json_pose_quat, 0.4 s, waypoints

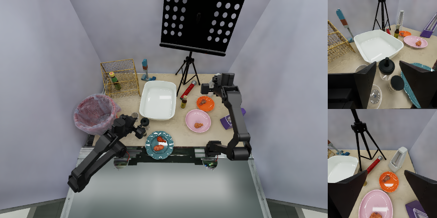R 360 -300 292, 78 1 -63, 2 -100 0, 86. L 167 172 173, 68 -54 -49, -62 -78 0, 54. Camera -166 13 950, 48 0 -88, 0 -100 0
{"right": {"position": [0.360, -0.300, 0.292], "rotation": [0.004, -0.903, -0.006, -0.430], "gripper": 0.086}, "left": {"position": [0.167, 0.172, 0.173], "rotation": [0.167, 0.815, -0.286, 0.475], "gripper": 0.054}}

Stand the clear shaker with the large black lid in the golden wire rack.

{"right": {"rotation": [0.005, -0.902, -0.007, -0.431]}, "left": {"position": [0.195, 0.148, 0.142], "rotation": [0.170, 0.811, -0.287, 0.480], "gripper": 0.038}}
